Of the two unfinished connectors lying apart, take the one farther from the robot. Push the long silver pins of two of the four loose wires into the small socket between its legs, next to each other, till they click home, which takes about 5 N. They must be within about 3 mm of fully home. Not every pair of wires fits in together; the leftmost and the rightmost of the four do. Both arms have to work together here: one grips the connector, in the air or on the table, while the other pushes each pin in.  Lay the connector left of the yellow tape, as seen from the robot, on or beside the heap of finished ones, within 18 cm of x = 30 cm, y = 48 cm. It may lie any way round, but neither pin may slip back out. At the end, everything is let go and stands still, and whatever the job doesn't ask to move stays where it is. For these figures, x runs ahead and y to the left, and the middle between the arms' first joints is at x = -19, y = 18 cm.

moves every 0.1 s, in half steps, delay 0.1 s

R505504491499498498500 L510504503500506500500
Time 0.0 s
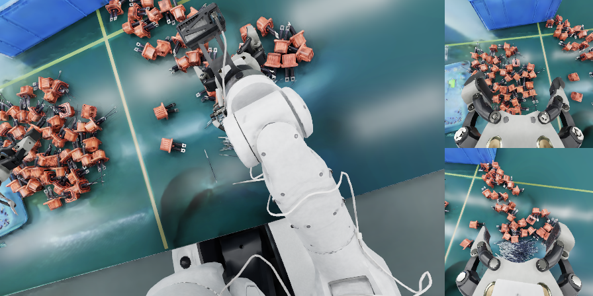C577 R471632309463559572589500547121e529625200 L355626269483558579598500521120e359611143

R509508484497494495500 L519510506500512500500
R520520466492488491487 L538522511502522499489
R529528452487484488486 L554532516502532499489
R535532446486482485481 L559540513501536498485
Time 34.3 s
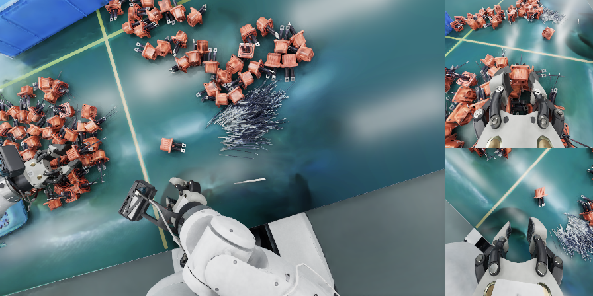C577 R439651237440574531547501588035e541615174 L364663260578534552556500417034e333577185

hold
hold
hold
hold
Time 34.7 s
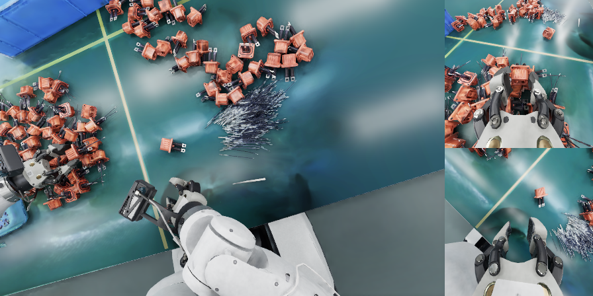C577 R439651237440574531547501588035e541615174 L364663260578534553556501417034e333576185

L501502498500498500520
L500502500500498500520
L500500500500500500517
hold
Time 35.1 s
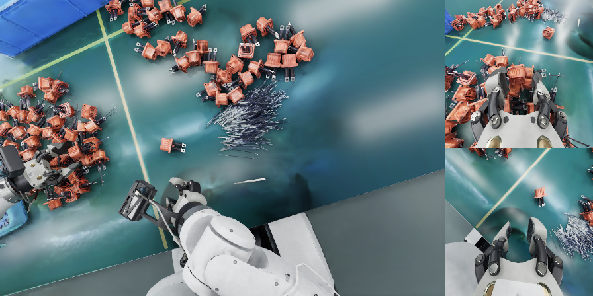C577 R439651237440574531547501588035e541615174 L364663260578534553556500417050e333577184

hold
hold
hold
L493490496
L486480492
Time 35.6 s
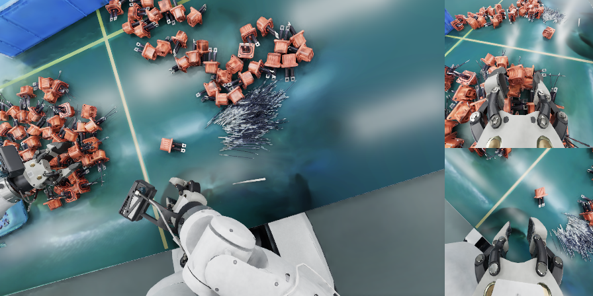C577 R439651237440574531547501588035e541615174 L364663260578534553556500417052e332576184

L470456483500500500511
L464434475500500500511
L459420475500498500515
L463414476501500498510
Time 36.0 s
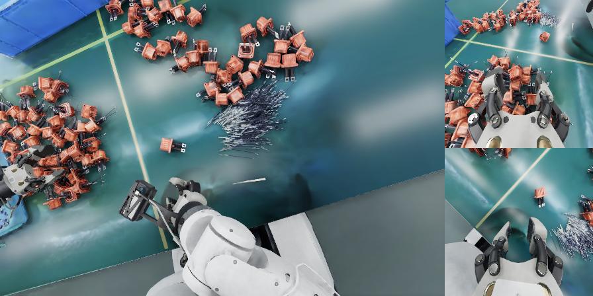C577 R439651237440574531547501588035e541615174 L358653256578534553556500417064e328569178

L481446488502500499506
L494480500
hold
hold
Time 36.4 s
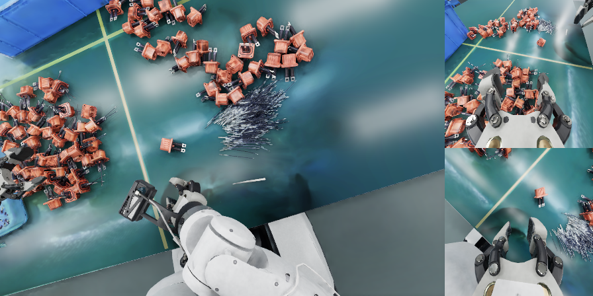C577 R439651237440574531547501588035e541615174 L355644254578533553556500417071e325563173

hold
hold
hold
hold
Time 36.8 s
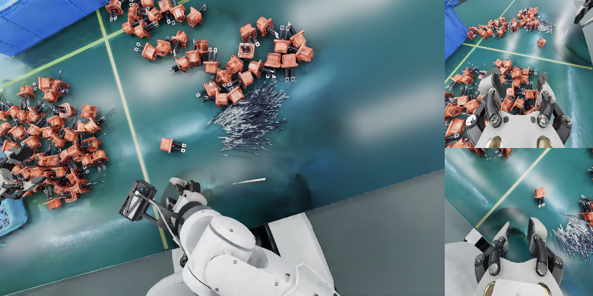C577 R439651237440574531547501588035e541615174 L355644254578534553556500417071e325563173

hold
hold
hold
hold
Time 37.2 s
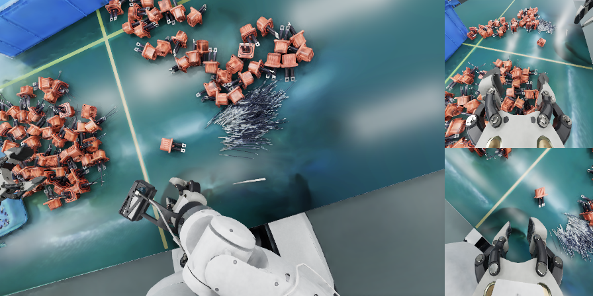C577 R439651237440574531547501588035e541615174 L355644254578534553556500417071e325563173

hold
hold
hold
hold
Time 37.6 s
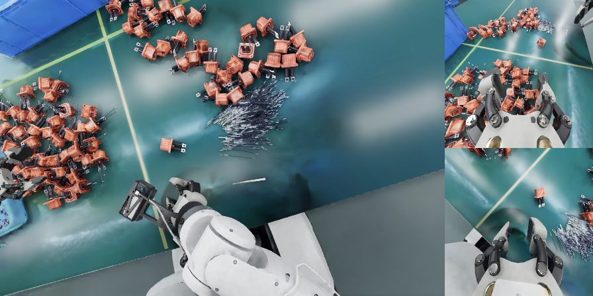C577 R439651237440574531547501588035e541615174 L355644254578534553556500417071e325563173

done
